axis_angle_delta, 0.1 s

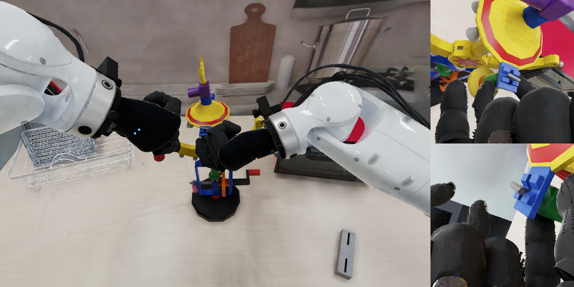R 438 18 345, 71 46 -53, 52 -85 -5, 12, tips 3 -143 189, 5 -166 184, -4 -127 90, 6 -125 86, 10 -127 69. L 423 104 403, 79 22 -57, -5 -91 -41, 50, tips -41 127 192, -32 185 187, -11 134 94, -1 132 80, 10 126 67. Camera 95 -10 697, 69 2 -72, 0 -100 -3

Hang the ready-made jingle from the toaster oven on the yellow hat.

right position: 0.0 -0.1 0.0; rotation: -0.17 0.17 0.97 1.9; gripper: 0.0; thumb: -0.1 0.0 0.0; index: 0.0 0.0 0.0; middle: 0.0 0.0 0.0; ring: 0.0 0.0 0.0
left position: 0.0 0.0 0.0; gripper: 5.2; thumb: 0.0 0.0 0.0; index: 0.0 0.0 0.0; ring: 0.0 0.0 0.0
